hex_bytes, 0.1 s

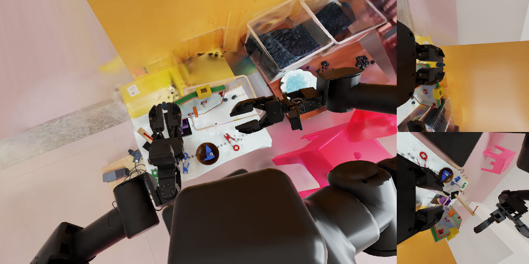R 138 659 225, -89 43 -17, -43 -62 66, 47. L -96 522 221, -15 15 98, 99 -3 15, 16. Camera 900, 1 96 27, 100 -1 0

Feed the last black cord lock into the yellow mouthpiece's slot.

7DE7B68278C87FF77E6C07FF88183482A863808FFF
